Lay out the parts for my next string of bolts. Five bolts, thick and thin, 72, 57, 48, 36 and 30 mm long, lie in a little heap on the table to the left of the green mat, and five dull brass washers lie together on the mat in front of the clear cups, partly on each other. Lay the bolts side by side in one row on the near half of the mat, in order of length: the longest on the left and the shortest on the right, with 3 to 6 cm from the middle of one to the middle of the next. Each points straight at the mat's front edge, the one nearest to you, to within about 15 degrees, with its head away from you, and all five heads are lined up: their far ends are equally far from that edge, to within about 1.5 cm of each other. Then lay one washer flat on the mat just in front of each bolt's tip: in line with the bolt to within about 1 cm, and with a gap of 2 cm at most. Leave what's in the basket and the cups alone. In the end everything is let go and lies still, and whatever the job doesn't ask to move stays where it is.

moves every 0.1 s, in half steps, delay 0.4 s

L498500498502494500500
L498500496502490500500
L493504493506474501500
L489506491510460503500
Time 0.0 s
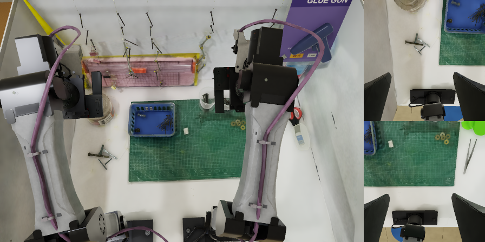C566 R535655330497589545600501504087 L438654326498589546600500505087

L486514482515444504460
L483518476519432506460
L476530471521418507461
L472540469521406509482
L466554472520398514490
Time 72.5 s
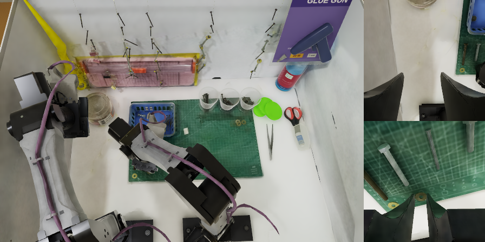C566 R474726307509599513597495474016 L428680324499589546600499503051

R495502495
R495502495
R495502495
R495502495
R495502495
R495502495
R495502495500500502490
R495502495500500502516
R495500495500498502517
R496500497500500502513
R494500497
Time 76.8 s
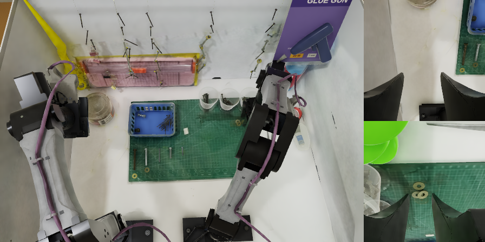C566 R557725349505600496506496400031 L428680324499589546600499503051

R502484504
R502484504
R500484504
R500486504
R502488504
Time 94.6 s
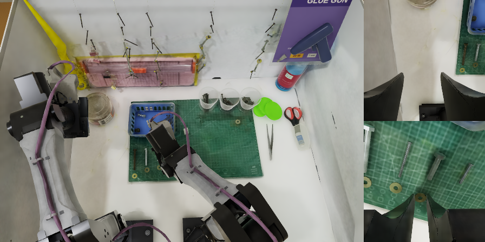C566 R490726311482591536592502539016 L428680324499589546600499503051

R504498516510506497490
R504498516510506497504
R506498515508506497500
R506498513508506497500
R506496513508506497490
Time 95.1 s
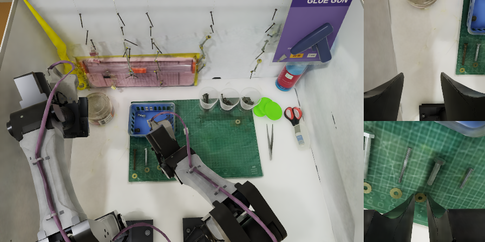C566 R489727313481590539592502538016 L428680324499589546600499503051

R506496513508506497490
R506496513508506497515
R506496513508506497515
R506494515508506497512
R512494517507506493500
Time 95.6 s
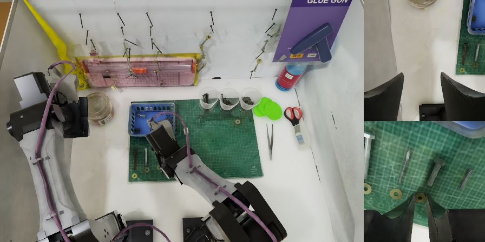C566 R489727313481590539592502538016 L428680324499589546600499503051

R505476526512506497500
R498458534516506500500
R500436534516506500500
R498412536518506500500
R504412550521506504500
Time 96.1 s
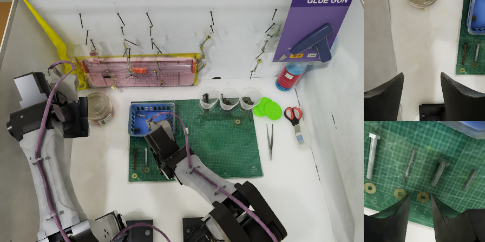C566 R488727312480590539592504539029 L428680324499589546600499503051

R512418565525506505500
R547440571521504504500
R570452574516500502500
R590452592518494502500
R602452604518488502500
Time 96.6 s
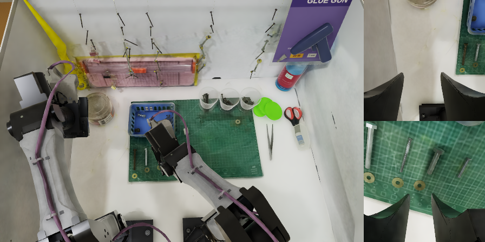C566 R491723311484592536593502537030 L428680324499589546600499503051

R613452619520484502500
R624458624520482500500
R628458623520478500500
R630458625522478497500
R621458618522478497500
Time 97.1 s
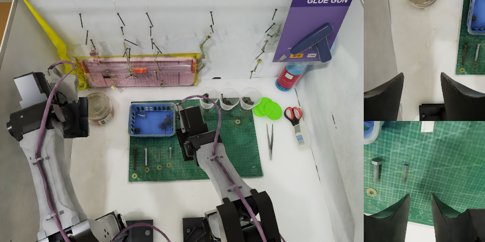C566 R511721322487592536596503529030 L428680324499589546600499503051

R614458611522480495500
R594458595521482493500
R581460585521484491500
R554470564519488492500
R537480552517490492500
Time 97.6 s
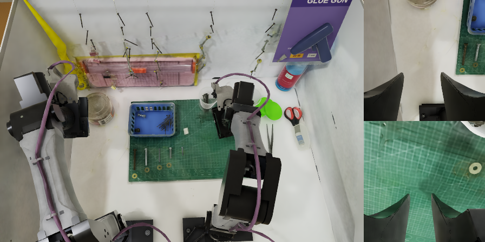C566 R537721340482592535595506531030 L428680324499589546600499503051

R523486541515494492500
R523484541517496492500
R523478537517498492500
R520474532515498492500
R517474526511498493500
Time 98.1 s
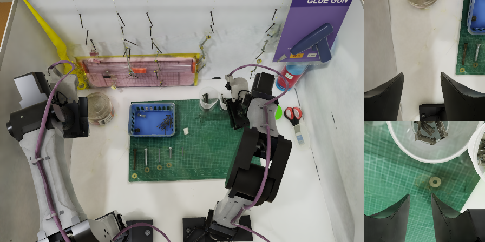C566 R547723348480591535593507536030 L428680324499589546600499503051

R517474524511498493500
R517474526511498493500
R517474526511500493500
R517474524511500495500
R515476522511500495500
R512480517507500495500
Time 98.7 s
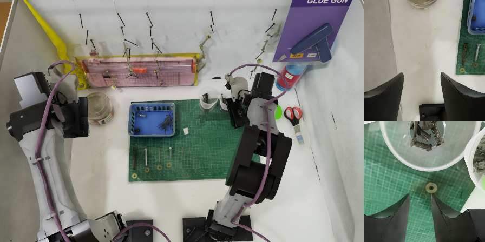C566 R547724349480591537592505538030 L428680324499589546600499503051

R505484509
R503488506
R502494500
R502494500
R502494500
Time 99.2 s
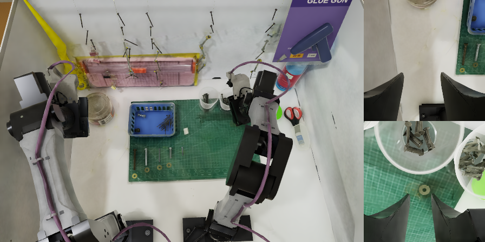C566 R549722352481589541592502538030 L428680324499589546600499503051

R502494500
R500496500
R500496500
hold
hold
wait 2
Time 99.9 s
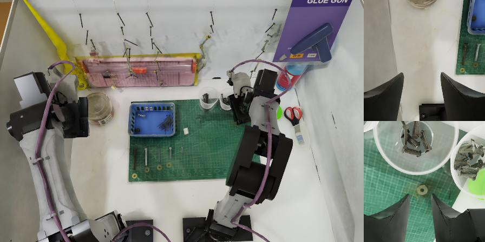C566 R550721353482589541592501538030 L428680324499589546600499503051

R498506498
R498514498
R500526496
R499540494
R494548487
R491556479490500503500
R491550477490500503500
R493548477489500505500
R491546475489500505500
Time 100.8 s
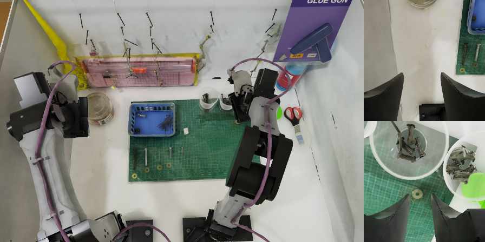C566 R551721355483588545592498538030 L428680324499589546600499503051

R491542479489500505500
R491542479489500505500
R491542479489500505500
R492538481491500505500
R495522489494500503500
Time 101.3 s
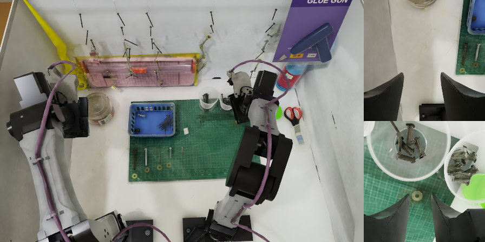C566 R551722355484587546592497538030 L428680324499589546600499503051

R498508496
R498504498
R498504498
R498504498498500502480
R498504498498500502480
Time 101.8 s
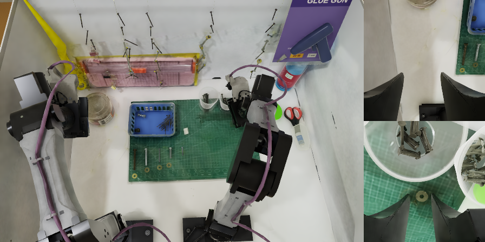C566 R550727352482589542592500538030 L428680324499589546600499503051

R498504498498500502488
R498504498498500502494
R498504498498500502494
R498504498498500502494
R501488508504500500490
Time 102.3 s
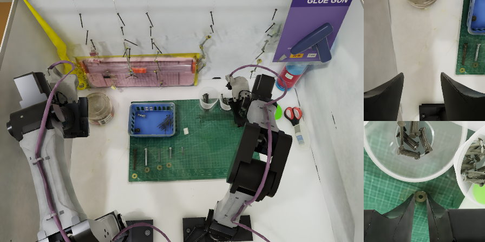C566 R550727352483589542592500538016 L428680324499589546600499503051

R504470520508500499490
R504456518508500499504
R504440520508500497500
R493442509510500497490
R480448500512500497490
R448454470508502497504
R416464442504502500500
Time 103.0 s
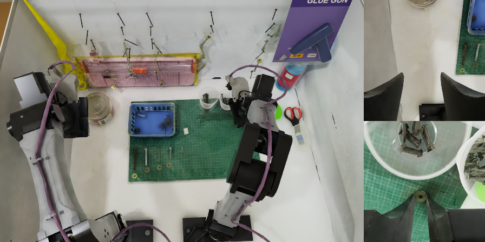C566 R549727351482590540592502538016 L428680324499589546600499503051

R392470425504504498490
R386472421507508495490
R379472418509512495504
R379474416510516497500
R390476423508518497490
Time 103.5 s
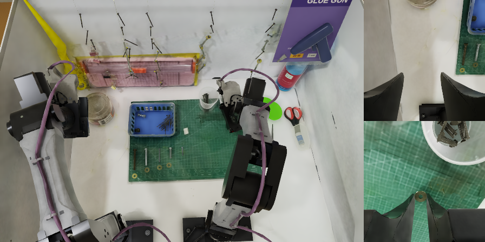C566 R539724343479590538591504541016 L428680324499589546600499503051

R399478430508522497490
R423484447508524497504
R444492457508524497500
R475502479508524497490
R491508495510520499490
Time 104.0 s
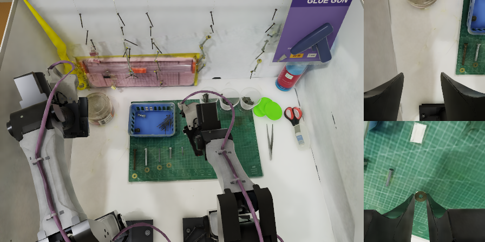C566 R510722324478590537589503546016 L428680324499589546600499503051

R503510508512516499504
R505514509510512499500
R505512507508508497490
R505510507506508497490
R505500507506506497504
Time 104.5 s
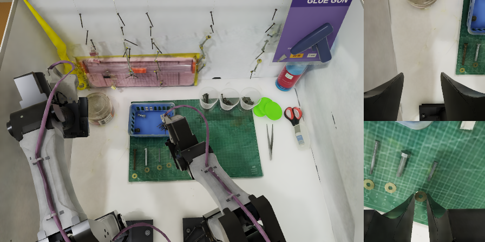C566 R500724315481590538592502540016 L428680324499589546600499503051

R505498507506506497500
R505498505506504497490
R505498505506504497490
R505498505506504497504
R505498505506504497500
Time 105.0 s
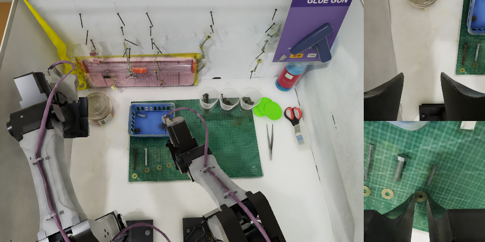C566 R500727316482590540592502538016 L428680324499589546600499503051

R506498503504504498490
R506498501
R506498501504504498504
R504498501
R504498501502502498490
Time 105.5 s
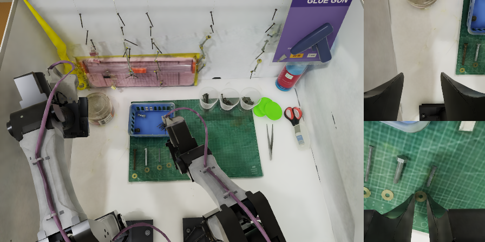C566 R500727316482589541593502538016 L428680324499589546600499503051

R504498501
R502498502502500498504
hold
R500498500500500500490
hold
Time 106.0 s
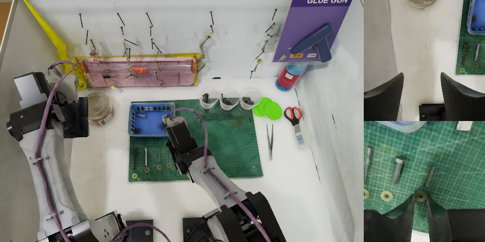C566 R500727316483589542593501536016 L428680324499589546600499503051

R498498498500498502504
hold
R498498500500498502514
R498496500500498502513
R496496500500498502509
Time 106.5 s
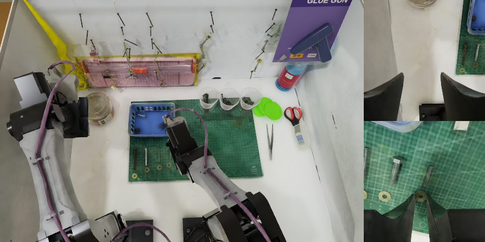C566 R501727317484589543593499535016 L428680324499589546600499503051

R496494500
R491478511504498503500
R487460522509498505500
R485428526511498507500
R484398530511500507500
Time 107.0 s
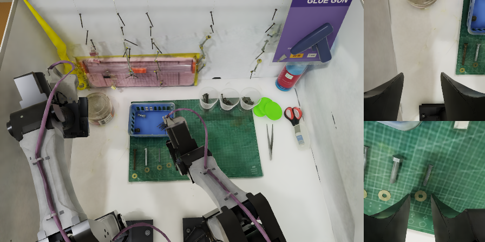C566 R501727316484589543593499535028 L428680324499589546600499503051

R502382536511506507500
R525382537509512505500
R564406544506522503500
R587424552506528503500
R598450556506530503500
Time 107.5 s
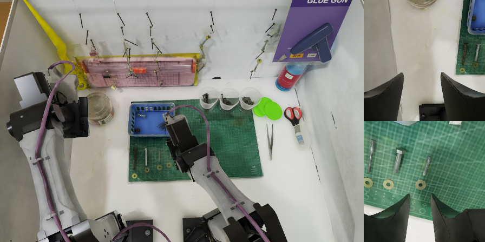C566 R502719315485590541594499535028 L428680324499589546600499503051

R598466558506530503500
R575480551504520503500
R554486542504512503500
R522482534506502503500
R508480531508498503500
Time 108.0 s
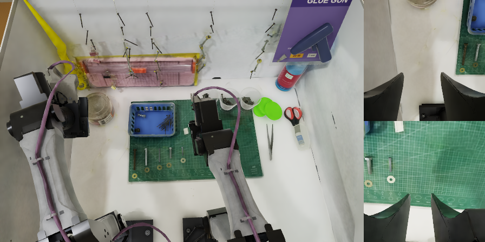C566 R519705322496590544599498513028 L428680324499589546600499503051

R497478529508496503500
R497480527508498503500
R497480527508498503500
R497482527506498503500
R498486520506498503500
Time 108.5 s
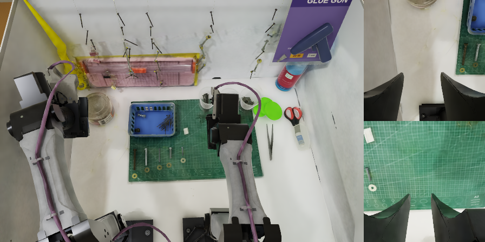C566 R528706324500591542600498503028 L428680324499589546600499503051

R499492510
R500496504
hold
hold
hold
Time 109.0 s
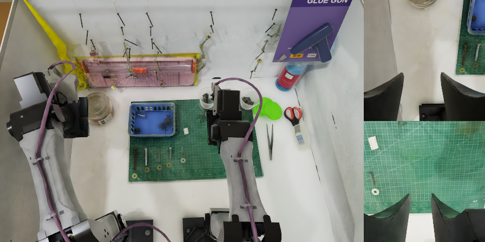C566 R528704327499589545600500504028 L428680324499589546600499503051

hold
hold
hold
hold
hold
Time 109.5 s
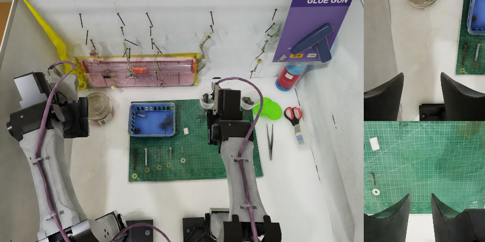C566 R528703328498589546600500504028 L428680324499589546600499503051

hold
hold
hold
hold
hold
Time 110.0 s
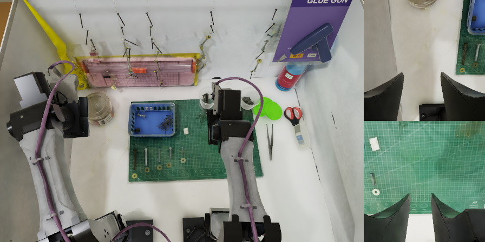C566 R528703328498589546600500504028 L428680324499589546600499503051

hold
hold
hold
hold
hold
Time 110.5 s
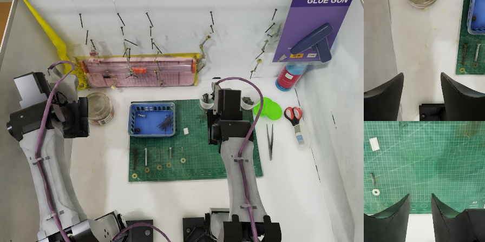C566 R528703328498589546600500504028 L428680324499589546600499503051

done
